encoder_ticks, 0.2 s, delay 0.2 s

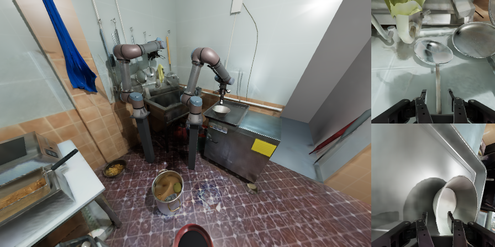R joints 45 -72 108 -100 -113 -127, 323 -586 88, -56 2 -83, -82 3 56, 44. L joints 69 -82 71 -90 -41 -72, 660 411 518, 39 67 -63, -85 53 5, 44. Camera -993 -372 600, 83 14 -54, 17 -99 1
2559,1226,3282,911,760,603,44,2835,1119,2859,1023,1586,1225,44

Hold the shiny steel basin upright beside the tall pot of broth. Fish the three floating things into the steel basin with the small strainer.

2539,1232,3338,841,751,584,43,2857,1166,2844,1053,1610,1146,44
